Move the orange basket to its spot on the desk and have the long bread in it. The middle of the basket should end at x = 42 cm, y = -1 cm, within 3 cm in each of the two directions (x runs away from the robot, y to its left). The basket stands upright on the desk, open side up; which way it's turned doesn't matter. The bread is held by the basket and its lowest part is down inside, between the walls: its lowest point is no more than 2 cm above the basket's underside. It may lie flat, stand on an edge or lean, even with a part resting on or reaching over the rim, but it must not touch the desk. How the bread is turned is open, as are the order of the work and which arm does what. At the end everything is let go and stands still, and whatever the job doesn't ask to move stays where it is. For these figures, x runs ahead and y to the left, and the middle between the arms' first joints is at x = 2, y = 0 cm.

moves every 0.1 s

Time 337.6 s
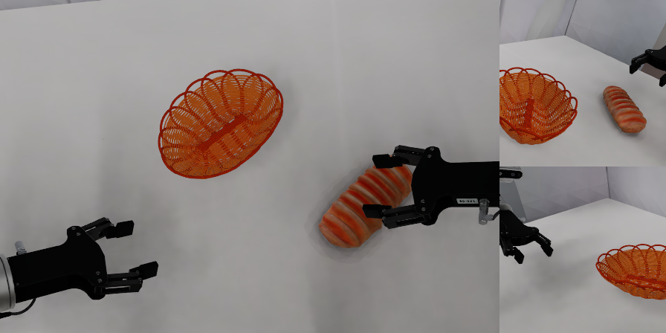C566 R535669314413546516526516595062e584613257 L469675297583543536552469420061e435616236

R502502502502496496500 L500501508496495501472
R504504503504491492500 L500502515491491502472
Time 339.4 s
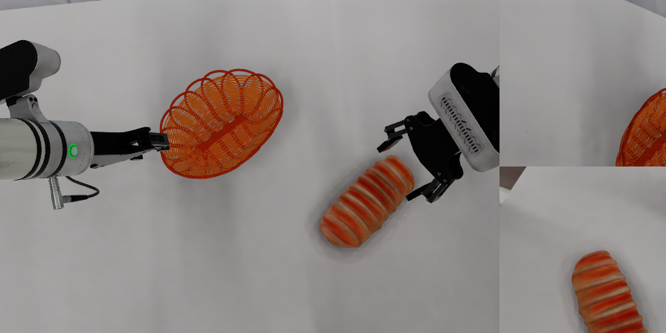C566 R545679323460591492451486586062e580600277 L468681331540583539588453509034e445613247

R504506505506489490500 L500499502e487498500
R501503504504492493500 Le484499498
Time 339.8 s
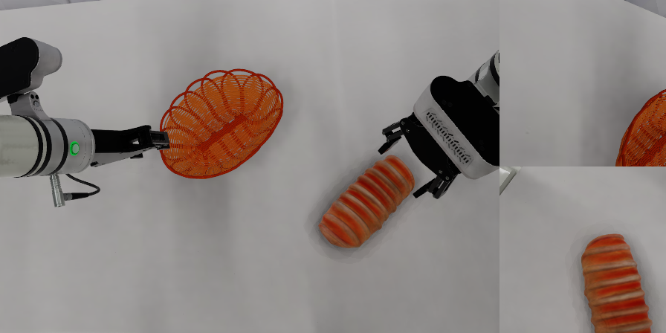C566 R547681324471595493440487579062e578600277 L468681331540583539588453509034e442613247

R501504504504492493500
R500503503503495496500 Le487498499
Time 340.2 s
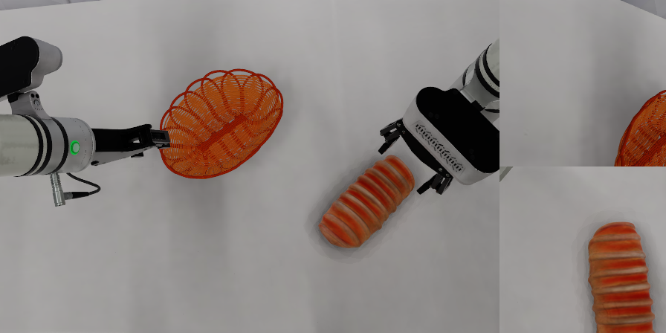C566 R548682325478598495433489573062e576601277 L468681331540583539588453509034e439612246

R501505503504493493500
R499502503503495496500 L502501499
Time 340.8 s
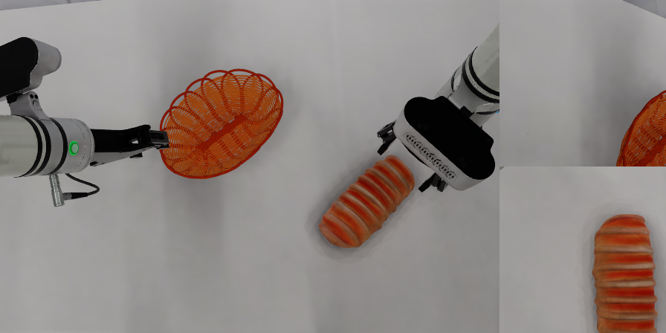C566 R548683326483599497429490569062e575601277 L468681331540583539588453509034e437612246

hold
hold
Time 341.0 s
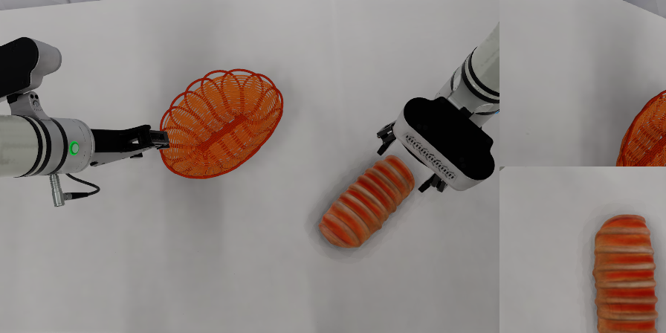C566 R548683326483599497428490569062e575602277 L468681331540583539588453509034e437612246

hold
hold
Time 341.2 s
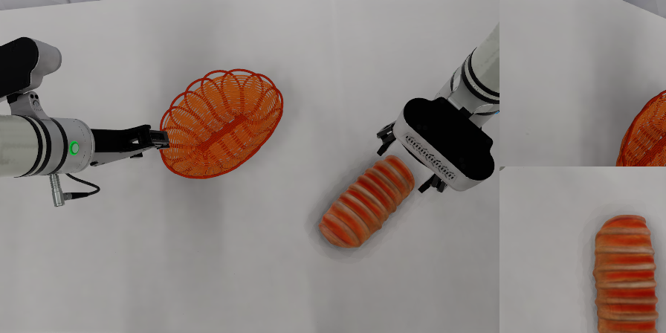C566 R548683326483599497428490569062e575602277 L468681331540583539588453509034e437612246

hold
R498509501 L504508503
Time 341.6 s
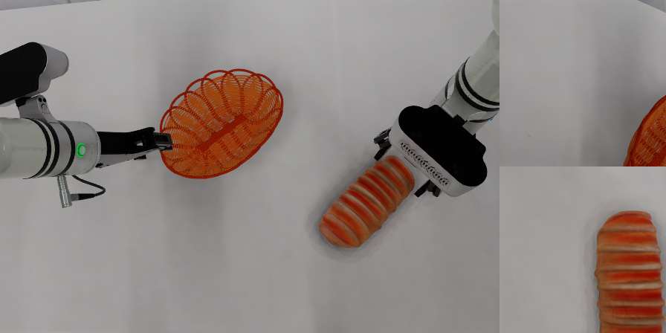C566 R548688326483599497428490569062e574602277 L469685333540583538588454510034e438611248

R496517501 L511513508
R497512502 L509509507e497494508
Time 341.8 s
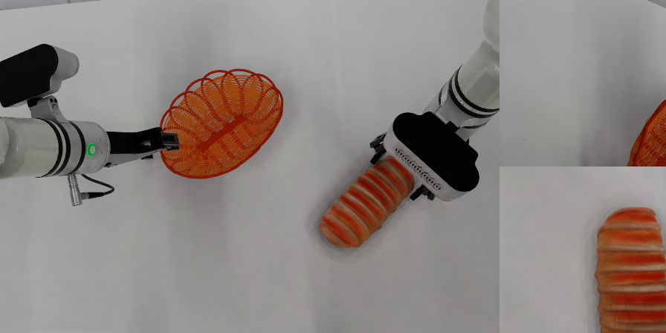C566 R547691326483599497428490569062e573602277 L471688334540583538588454509034e439611249

R498509501 L507507504e495495507
R498504502500500501460 L500503504501500500466
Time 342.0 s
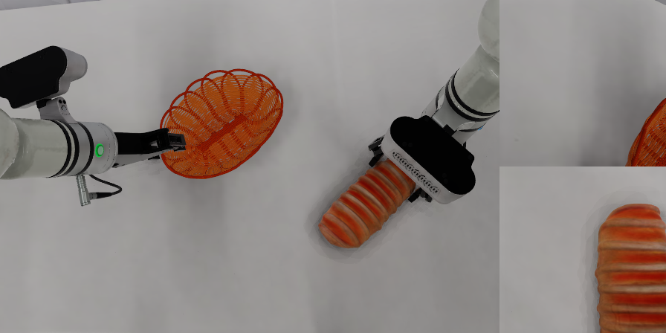C566 R547693326483599497428490569057e572601277 L472689335540583539588453509028e438610250

R498502501500500501460 L500502503500500500466
R499500501500501500460 L501501501500500500478
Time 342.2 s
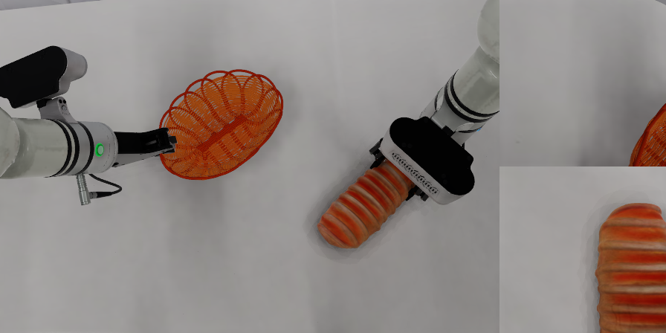C566 R547693326483598497428490569051e572601278 L472690335540583538588453510006e438610251

R500500501500501500460 L501499501500500500495
R500500501500500500460 L500499500500500500495
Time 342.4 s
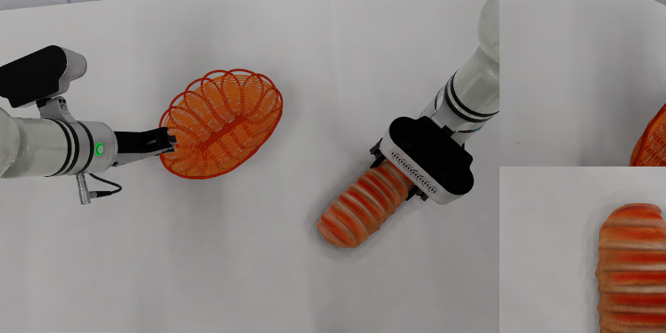C566 R547694326483598497429490569051e572601278 L472690335540583539588453510006e438609251

L501500500500501500495
R500489501 L503494497
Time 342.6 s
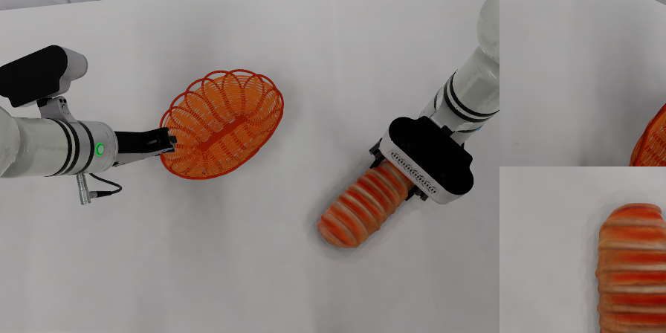C566 R546693326483598497428490569051e572601278 L472689335540583538588453509006e438610251

R500478501 L504487494
R502474500 L505486491
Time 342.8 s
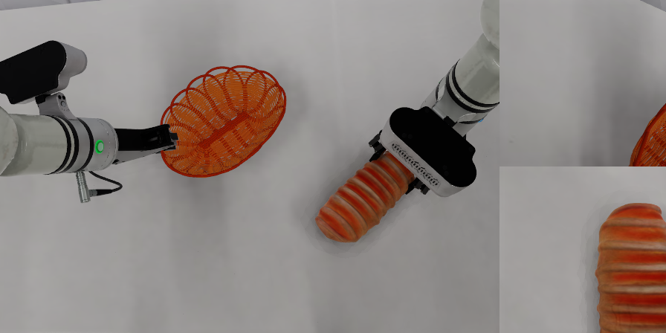C566 R546688327483598497428489569051e573601278 L473686334540583539588453509006e437610249

R503477499 L506490489e489503489
R503480499 L506493490e487501491
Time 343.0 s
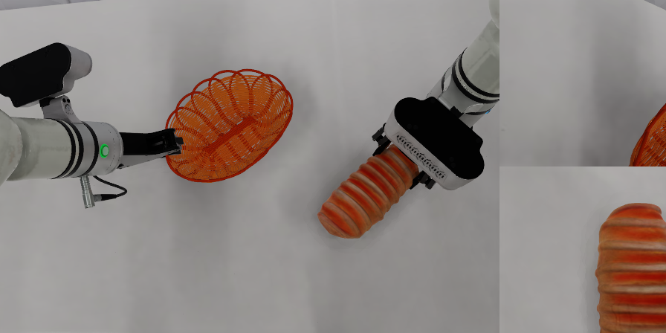C566 R546683327483598497428489569051e574601278 L475684332540583538588453509006e436611247

R503484499e510497501 L501493493
R503490499e509497501 L499495497
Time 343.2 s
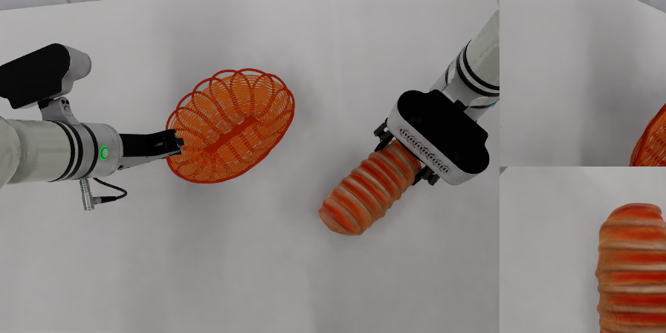C566 R546680327483598497428489569051e575600278 L475683331540583538588453509006e434611246

R503492500 L501497496
R502492500 L502496496
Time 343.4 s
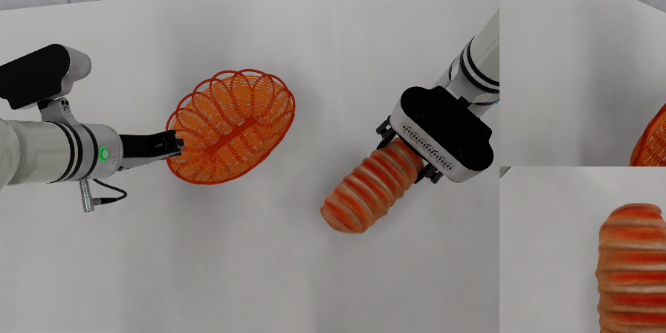C566 R546679327483598497429489569051e576600278 L475682330540583538588453509006e434611246

R502492499 L502497496e490498498
R501492500 L502498496e488497499
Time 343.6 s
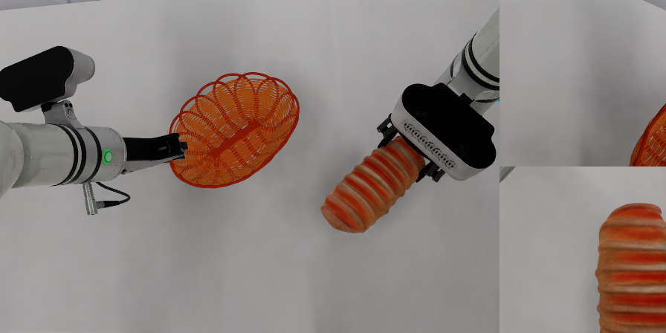C566 R546678326483598497428490569051e576600278 L476682329540583538588453509006e432611245

R501494500 L499496499
R502494500 L499496500
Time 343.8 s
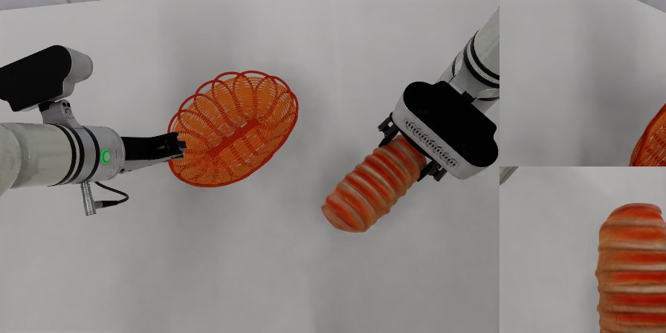C566 R546677326483598497428490569051e577599278 L476681329540583538588453509006e431611245

R501493501 L501497498
R501494501 L500498497
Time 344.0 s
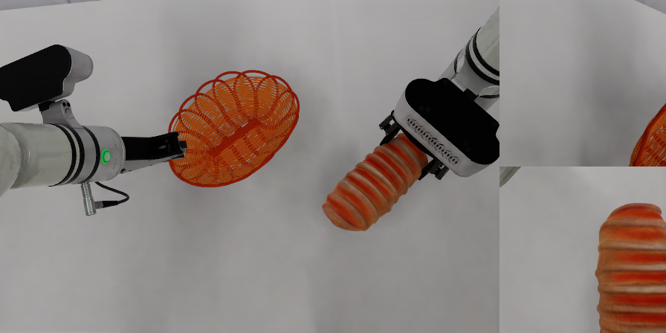C566 R546675326483598497429490569051e577599279 L476680329540583538588453509006e431611245

R501496501 L500499498e493498499
R501498500 Le494497500
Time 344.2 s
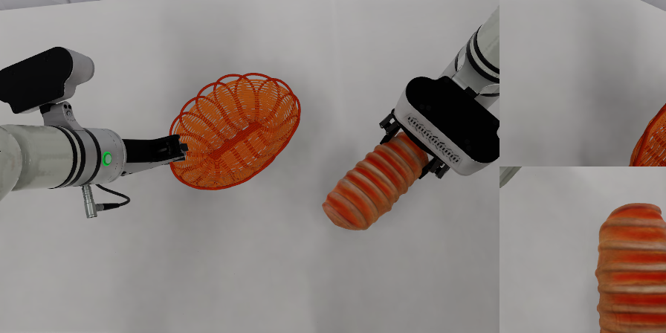C566 R546675326483598497429490569051e577599279 L477680328540583538588453509006e430610245

hold
hold
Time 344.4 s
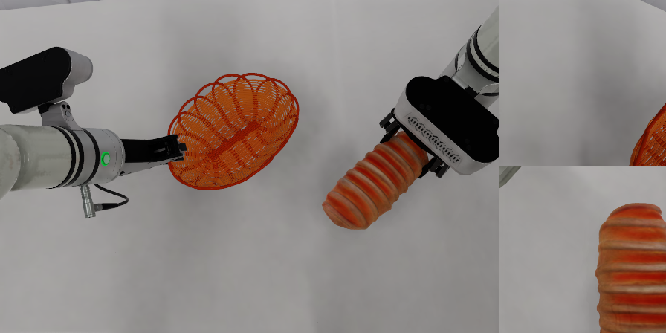C566 R547675326483598497429490569051e577599279 L476680328540583538588453509006e430610245

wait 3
L507500495500506500495
L513500489500512500495
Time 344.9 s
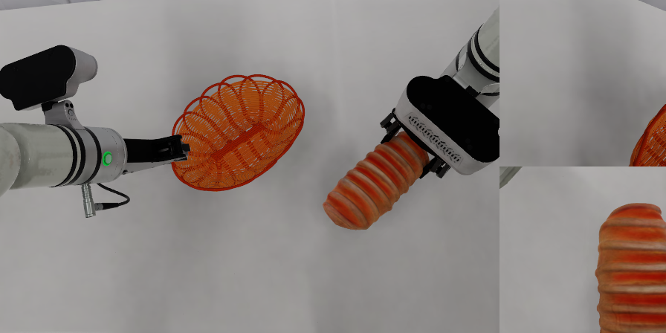C566 R547675326483598497429490569051e577599279 L478680327543583536588453503006e429610246

R492497501501503499490 L513508486499515500495
R483495502502505497490 L511515486499516500495
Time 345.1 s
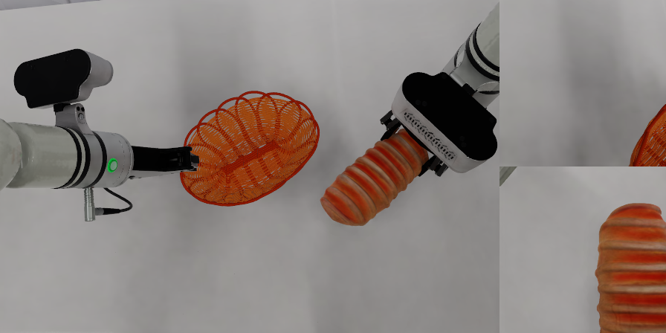C566 R545674327484599499431490572051e576599279 L481682324546583531588454493006e430609247

R471493502503505496490 L508517491499514500495
R466491502504507496490 L506516496499512500495
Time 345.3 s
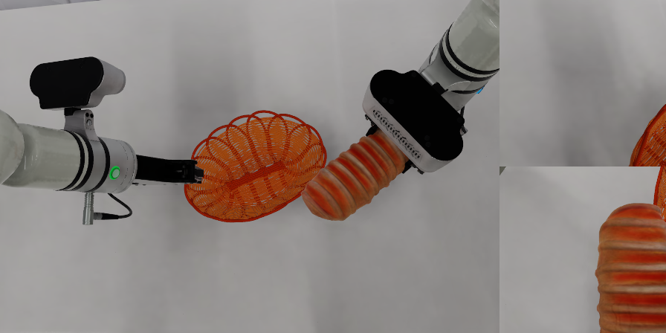C566 R540672328487599502435490576051e572600279 L482686322549584525587454484006e430608250

R463489502504508496490 L504513499500507499495
R463489501503507495490 L503509500500503499495
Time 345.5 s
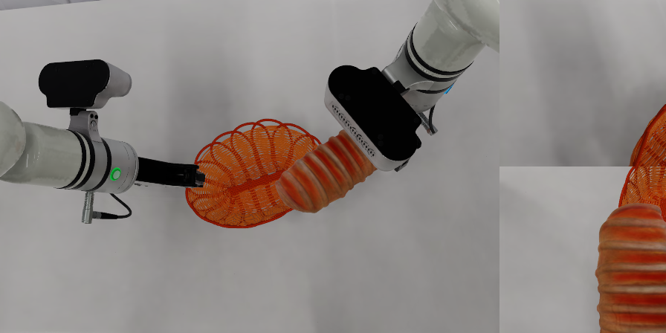C566 R533670328491599505441490580051e567600279 L483688322550583523586454479006e432607252

R463490502504506495490 L502505499499501500529
R464493502504507495490 L501501499499500500529
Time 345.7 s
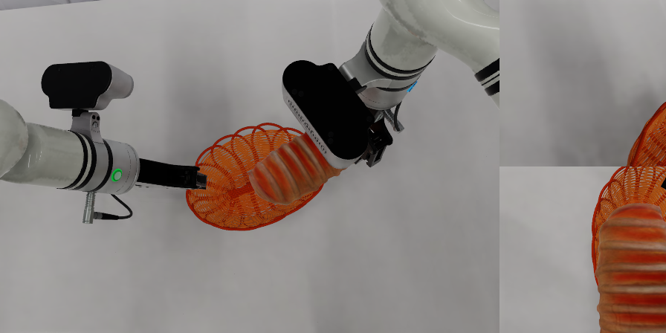C566 R526668329495599509446490583051e561598280 L483689322550583523586454479020e432606253

R468501501503507495490e476488506 L499496499500500500522
R469507501503505496490e478487506 L495494497500500500505e489497498
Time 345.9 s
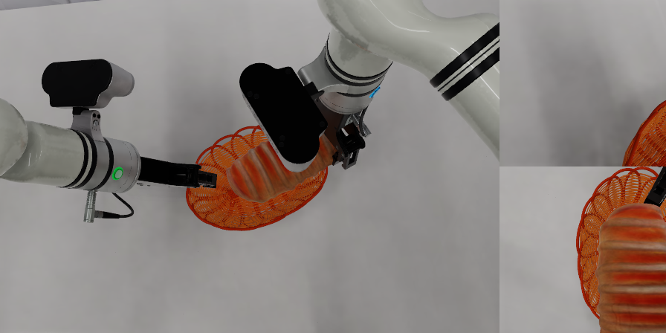C566 R520669329499599511450490586051e556596281 L483688322551583523586453479033e431606252

R478513502502503498490 L489490496e484496496
R485519502502502498490 L484486496
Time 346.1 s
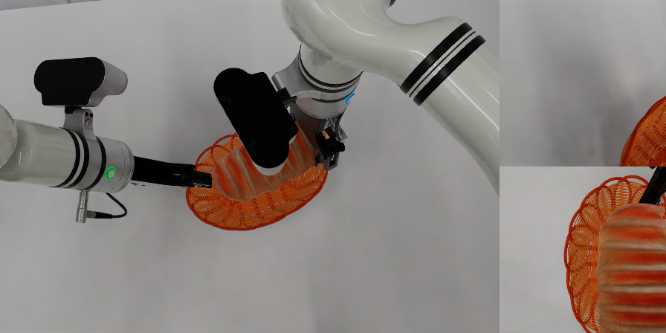C566 R517671329501599512452490587051e553595281 L481685322551583523586453479033e428605252

R491521500 L479483495
R492520499 L475481494
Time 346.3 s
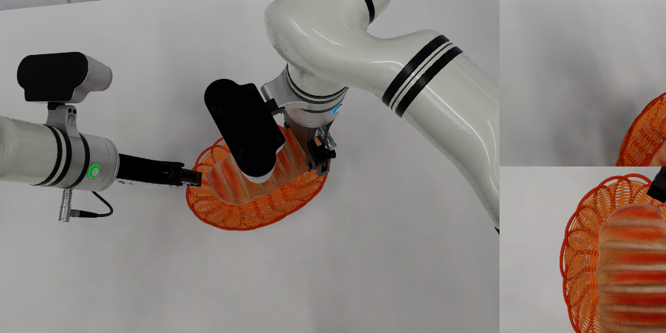C566 R515676329502599513453490588051e551595281 L478681321551583523586453478033e425605250

R496517499e499498501 L469481495
R497515499e501497502 L467481495
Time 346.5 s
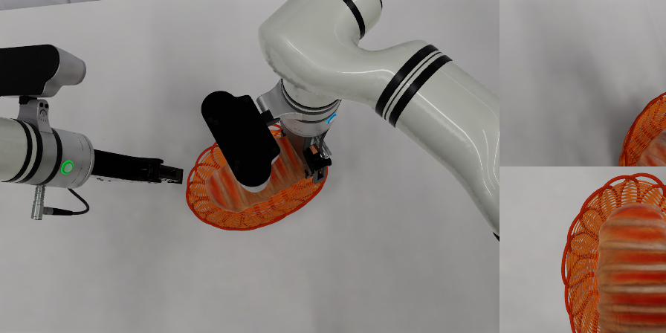C566 R515679329502599513452490587051e551595281 L472677320551583523586453479033e421603249

R498509502 L473487496
R500506502 L473487497
